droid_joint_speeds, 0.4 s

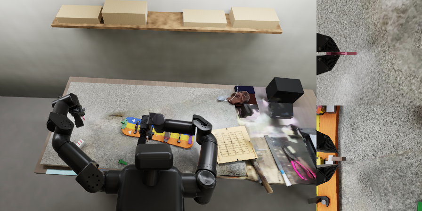R joints 104 -165 -88 -97 22 2 86, 371 64 74, 6 0 -100, 16 99 1, 22. L joints -107 53 -137 -47 -43 -48 -15, 532 573 80, 30 15 -94, -44 90 0, 6. Camera -151 -37 1344, 53 2 -85, 5 -100 0

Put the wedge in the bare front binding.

[-0.15, 0.01, 0.04, -0.07, -0.14, 0.06, 0.00, 0.77, 0.00, 0.00, 0.00, 0.00, 0.00, 0.00, 0.00, 1.00]
